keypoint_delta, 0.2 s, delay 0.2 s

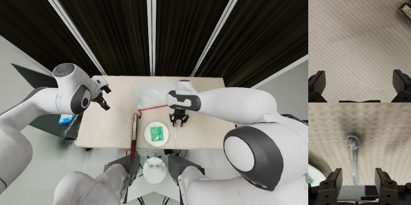R 174 816 137, -2 75 -66, 100 0 -3, 42. L -301 640 242, 0 100 1, 64 1 -76, 85. Camera 866, 0 93 36, 100 0 0

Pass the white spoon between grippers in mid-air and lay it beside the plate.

R567446499486523532507520523 L498497503497499495499501497
